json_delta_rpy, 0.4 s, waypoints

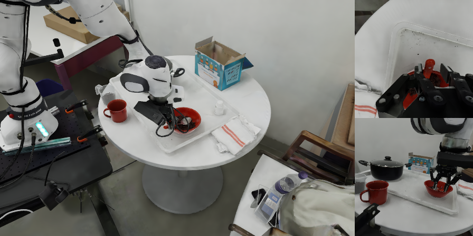R 470 -241 82, 12 5 -99, -29 96 1, 37. Camera 105 -928 855, 38 62 -69, 85 -52 0

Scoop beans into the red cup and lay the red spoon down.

{"arm": {"position": {"x": 5.8, "y": -4.3, "z": -8.2}, "rotation": {"roll": -0.7, "pitch": -0.4, "yaw": -0.1}, "grip": 0.45}}
